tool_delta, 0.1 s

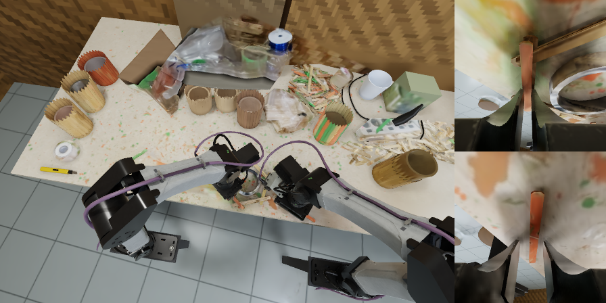R 237 734 103, 1 100 -1, 58 0 81, 29. L 15 725 151, -2 100 0, 74 1 67, 9. Camera 747, 0 92 39, 100 0 0

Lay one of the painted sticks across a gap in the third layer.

R501502502499500501501 L496503496499498500491
